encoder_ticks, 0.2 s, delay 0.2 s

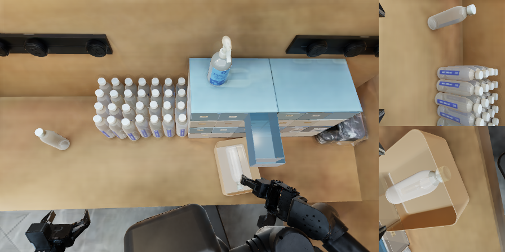R joints 94 -34 -50 -154 82 -26 28, 158 -342 161, 51 7 -86, 38 88 30, 88. L joints 57 12 43 -160 26 50 -27, 254 327 213, 78 -22 -58, -27 -96 -1, 107. Camera 158 -38 1029, 31 -14 -94, -30 -95 4
3117,1657,1478,299,2981,1750,2361,88,2700,2186,2533,223,2347,2621,1736,107

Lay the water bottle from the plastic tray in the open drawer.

2928,1398,1734,392,3138,1774,2559,88,2700,2186,2533,223,2347,2621,1736,107
